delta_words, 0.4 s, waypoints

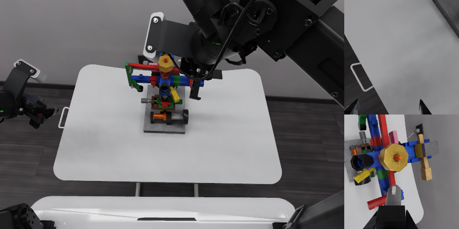R 46 348 324, -22 83 51, 19 -48 86, 22. L -316 512 304, 36 79 49, 84 -6 -54, 58. Camera 700, 3 88 48, 100 -3 0

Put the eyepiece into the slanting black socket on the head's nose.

R left 39 down 33 near 45 tipaway 10 cw 1 tipright 14 close 22 L right 0 open 1
